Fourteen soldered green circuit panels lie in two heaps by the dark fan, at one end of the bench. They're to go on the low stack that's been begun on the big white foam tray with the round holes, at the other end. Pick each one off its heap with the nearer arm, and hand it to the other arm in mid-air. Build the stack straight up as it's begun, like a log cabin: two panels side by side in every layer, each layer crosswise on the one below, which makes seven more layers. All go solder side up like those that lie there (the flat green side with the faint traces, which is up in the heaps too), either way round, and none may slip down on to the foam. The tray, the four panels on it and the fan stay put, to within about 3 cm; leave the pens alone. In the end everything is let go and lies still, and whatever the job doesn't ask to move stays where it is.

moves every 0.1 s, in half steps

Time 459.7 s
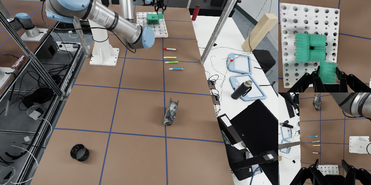C555 R522619529513599504401512509087 L563711688508599491600493503060

L427544647
L448528596
L467516557
L480510529
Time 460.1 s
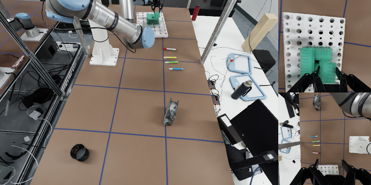C555 R522619529513599504401512509087 L556715702508599491600493504060

L488506516
L493504509
L497502504
hold
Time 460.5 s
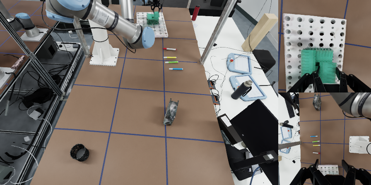C555 R522619529513599504401512509087 L555716704508599491600493504060

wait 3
L501506508
L500514518
L499520526
L498524533
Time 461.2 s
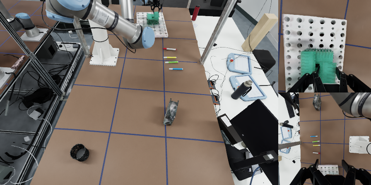C555 R522619529513599504401512509087 L555717706508599491600493504060

L499526536
L497528541
L499524534
L498524529
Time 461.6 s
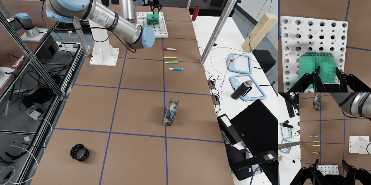C555 R522619529513599504401512509087 L555721710508599491600493504060

L499526522
L500524516
L499522510
L501518504
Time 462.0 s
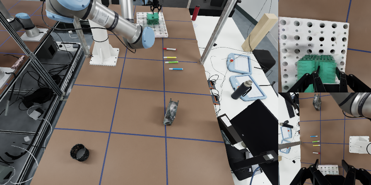C555 R522619529513599504401512509087 L554723712508599491600493504060

L500514500
L502510498500500500514
L502506498500500500511
L502504498500500500511
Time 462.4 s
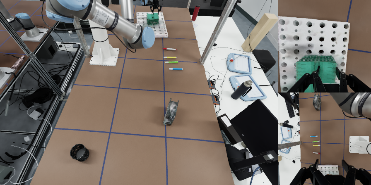C555 R522619529513599504401512509087 L554724713508599491600493504061

L502502498500500500511
L502488498500500500508
L500474498
L499438490500500500509
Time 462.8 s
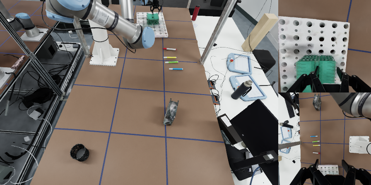C555 R522619529513599504401512509087 L555724712508599491600493504071

L498406484500500500509
L496370472500500500517
L495344462500500500517
L494348458500500500510
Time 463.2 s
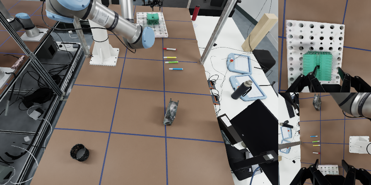C555 R522619529513599504401512509087 L555710709508599491600493504083

L493358461500500500508
L494398471
L497432480
L498462488
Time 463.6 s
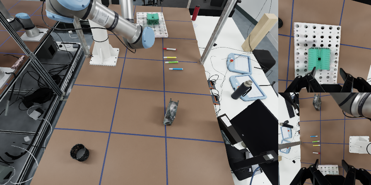C555 R522619529513599504401512509087 L554697705507599491600493504087

L499480494
L500490498
L500494498
L500496500
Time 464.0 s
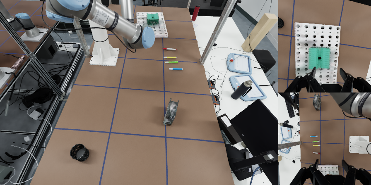C555 R522619529513599504401512509087 L554695705507599491600493504087

hold
hold
hold
hold
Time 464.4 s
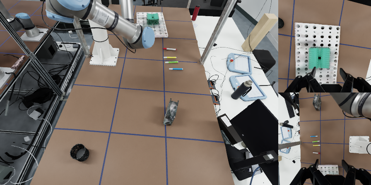C555 R522619529513599504401512509087 L554695705508599491600493504087

hold
hold
hold
hold
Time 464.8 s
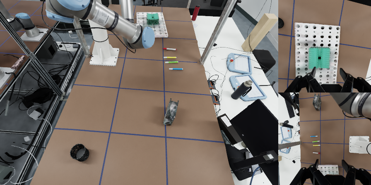C555 R522619529513599504401512509087 L554695705508599491600493504087

hold
hold
hold
hold
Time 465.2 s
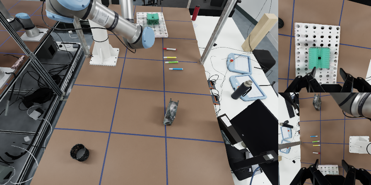C555 R522619529513599504401512509087 L554695705508599491600493504087

done
